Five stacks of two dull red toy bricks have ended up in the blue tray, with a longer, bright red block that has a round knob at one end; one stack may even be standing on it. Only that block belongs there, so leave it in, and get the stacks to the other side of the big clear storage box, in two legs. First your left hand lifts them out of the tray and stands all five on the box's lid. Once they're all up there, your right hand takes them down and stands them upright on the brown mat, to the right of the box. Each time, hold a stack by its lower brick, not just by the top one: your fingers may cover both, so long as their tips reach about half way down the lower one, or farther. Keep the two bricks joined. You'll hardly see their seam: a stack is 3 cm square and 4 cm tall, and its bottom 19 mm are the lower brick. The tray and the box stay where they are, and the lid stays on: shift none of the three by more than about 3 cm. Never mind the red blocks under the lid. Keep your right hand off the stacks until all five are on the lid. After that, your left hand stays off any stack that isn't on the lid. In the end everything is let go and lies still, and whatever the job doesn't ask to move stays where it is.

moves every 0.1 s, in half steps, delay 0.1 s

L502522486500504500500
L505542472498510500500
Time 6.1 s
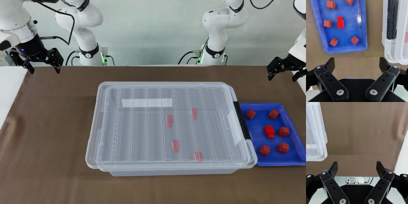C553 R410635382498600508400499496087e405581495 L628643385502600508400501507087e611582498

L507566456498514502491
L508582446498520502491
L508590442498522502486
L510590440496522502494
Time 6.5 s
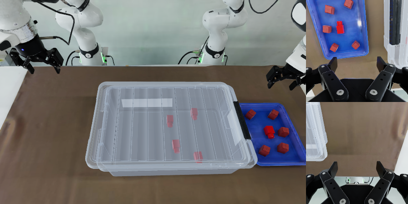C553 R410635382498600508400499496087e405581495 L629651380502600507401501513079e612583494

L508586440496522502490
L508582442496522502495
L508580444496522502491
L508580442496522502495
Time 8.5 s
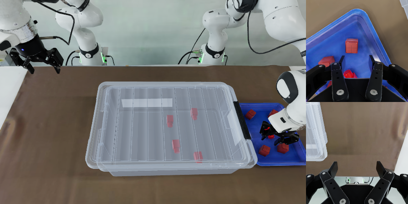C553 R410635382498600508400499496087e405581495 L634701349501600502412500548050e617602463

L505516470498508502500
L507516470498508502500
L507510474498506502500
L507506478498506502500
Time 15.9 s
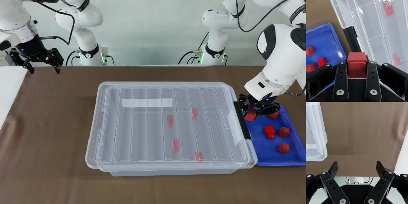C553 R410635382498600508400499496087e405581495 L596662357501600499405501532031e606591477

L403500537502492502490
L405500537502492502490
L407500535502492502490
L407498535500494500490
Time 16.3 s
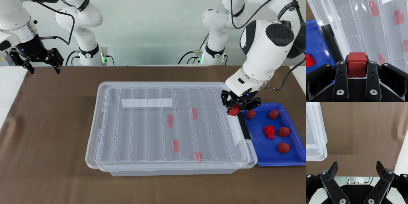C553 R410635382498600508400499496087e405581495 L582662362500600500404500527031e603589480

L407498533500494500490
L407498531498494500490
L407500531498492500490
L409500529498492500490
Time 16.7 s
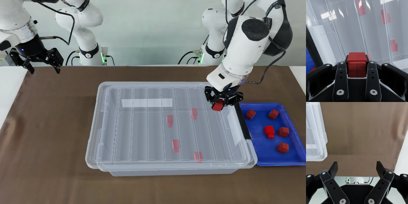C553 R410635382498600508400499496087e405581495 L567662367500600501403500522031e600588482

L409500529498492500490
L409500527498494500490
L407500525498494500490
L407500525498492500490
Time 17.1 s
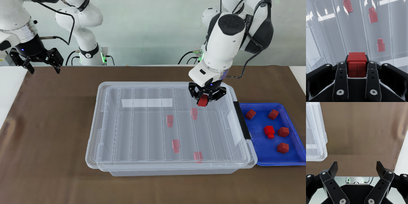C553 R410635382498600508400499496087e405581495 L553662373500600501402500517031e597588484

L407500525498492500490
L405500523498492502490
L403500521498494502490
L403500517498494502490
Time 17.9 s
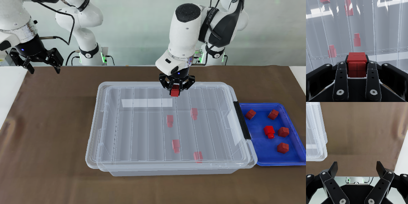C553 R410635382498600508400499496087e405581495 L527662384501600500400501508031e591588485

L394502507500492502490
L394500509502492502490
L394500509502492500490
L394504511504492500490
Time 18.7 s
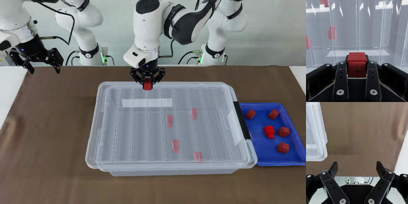C553 R410635382498600508400499496087e405581495 L500663392501600499400501499031e582594481

L446528498504498502490
L456520497
L466522491
L474524487
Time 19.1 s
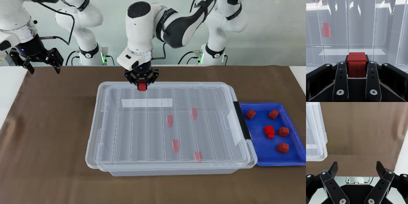C553 R410635382498600508400499496087e405581495 L495667394501600500400501498031e579596480

L478526483
L480528485
L482528487
L484526490
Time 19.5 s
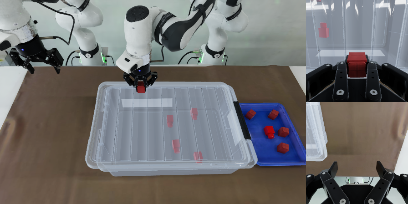C553 R410635382498600508400499496087e405581495 L494670394501600500400501497031e578597479

L484526492
L486526494
L486520494
L488516494
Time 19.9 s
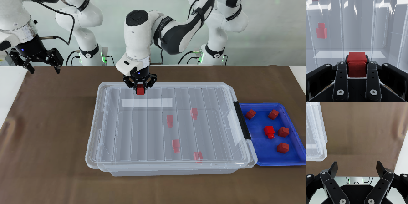C553 R410635382498600508400499496087e405581495 L493673393501600501400501497031e578598478

L488510494
L488508494
L488506494
L488506494
L490506494
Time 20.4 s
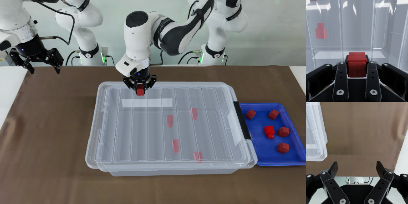C553 R410635382498600508400499496087e405581495 L493674393501600500400501497031e578598478

L492504494
L496502492
L498498492
L498496494
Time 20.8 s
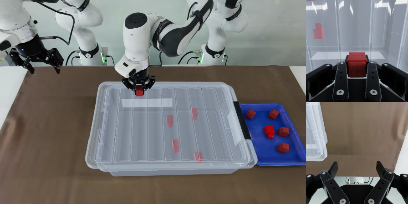C553 R410635382498600508400499496087e405581495 L492675393500600500400500498031e577598477

L498496496
hold
hold
hold
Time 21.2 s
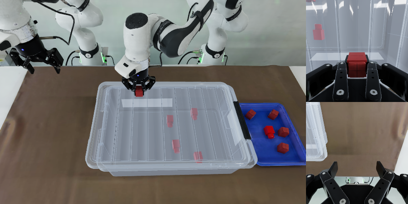C553 R410635382498600508400499496087e405581495 L491674392499600500400499497031e577599477

hold
hold
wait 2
L502500502500500498525
L502500502500500498525
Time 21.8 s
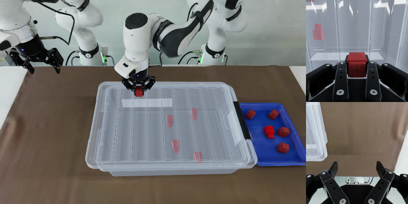C553 R410635382498600508400499496087e405581495 L491674392499600500400499498031e577599477

L500500500500500500525
L498500500500500500518
L498476500500500500506
L498450500
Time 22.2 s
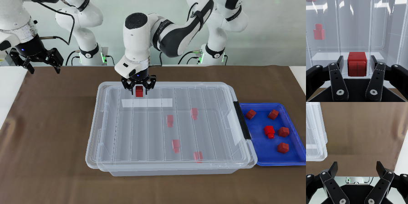C553 R410635382498600508400499496087e405581495 L492674392500600501400500498056e577599477

L498404500500502500500
L498368500500504500500
L528358501498512500500
L556366500498520502500
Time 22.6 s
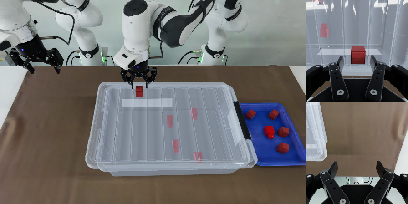C553 R410635382498600508400499496087e405581495 L493661393501600501400501497056e577599477

L580412498498524502500
L598452501500522502500
L604486507502522502500
L606510517504520502500
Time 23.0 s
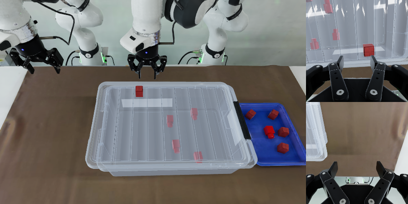C553 R410635382498600508400499496087e405581495 L502646390501600499400501506056e581595479

L603522525504520504500
L603524527504520504500
L605524529502520506500
L607522527502518506500
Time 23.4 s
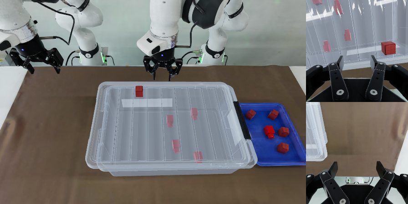C553 R410635382498600508400499496087e405581495 L517648389503600500401503515056e588590484

L607522527502518508500
L609522527500518508500
L607522525500518508500
L607522525500518508500
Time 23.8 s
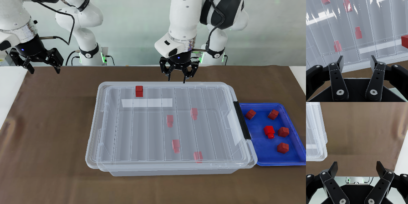C553 R410635382498600508400499496087e405581495 L532650390504600500403503523056e594586491

L605522527500518508500
L603524525500516510500
L601524525500516510500
L601524525500516510500
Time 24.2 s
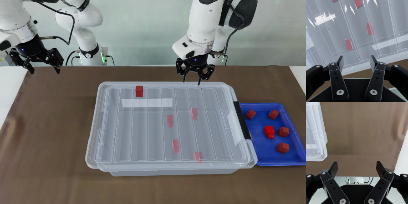C553 R410635382498600508400499496087e405581495 L547653390504600501405504531056e598583497

L601522525500518510500
L599522525500518510500
L599522525498516512500
L597522523498516512500
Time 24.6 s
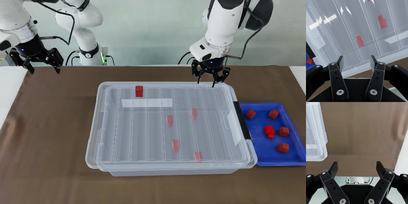C553 R410635382498600508400499496087e405581495 L562655390505600502408504538056e601581502

L597522523498516512496
L597522525498516512500
L595522523498516512495
L593522523498516512500
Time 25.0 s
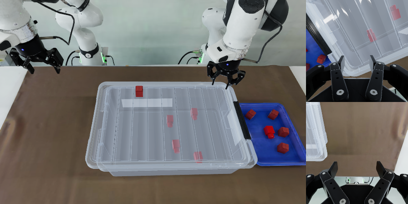C553 R410635382498600508400499496087e405581495 L577658391505600502411503545052e604580505

L593522523496518512500
L591524523496518512500
L591528523496516512500
L589532523496516510500
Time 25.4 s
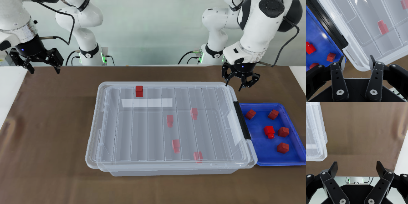C553 R410635382498600508400499496087e405581495 L592660391504600502415503552051e606579508

L587540521496516510500
L585546520496518510500
L581556520496518510500
L579562520496516508500
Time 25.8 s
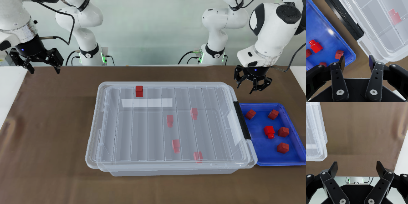C553 R410635382498600508400499496087e405581495 L605665391504600503419501559051e608579508

L572570518494516508500
L568576516494516508500
L562584514496518508500
L558592512496518506500
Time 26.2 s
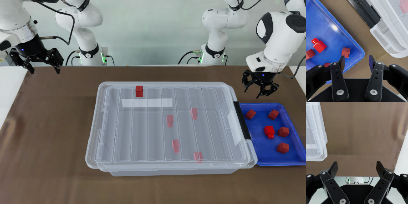C553 R410635382498600508400499496087e405581495 L616674392503600502424501565051e609579508

L554598510496516506500
L550600509496516506500
L536574509496512506500
L532566511496510506500
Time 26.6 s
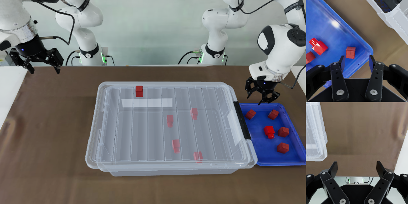C553 R410635382498600508400499496087e405581495 L624686393503600502430501571051e610580504

L530558509496510506500
L530558511496510506500
L524546511496506506500
L522542511496506508500
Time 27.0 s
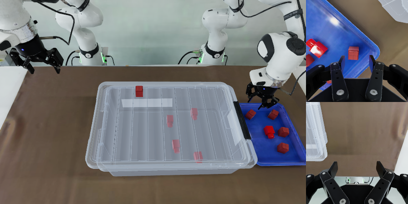C553 R410635382498600508400499496087e405581495 L628694393503600503433500574051e611581501

L518536511494506508500
L518534511494504508500
L516532510494504508500
L514530510494502508500
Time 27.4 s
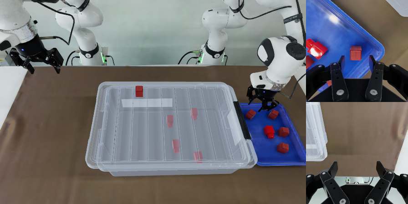C553 R410635382498600508400499496087e405581495 L630698393503600503435500576051e611581498

L512530510494502508500
L512530510496502508500
L512528512496502508500
L510524510494502508500
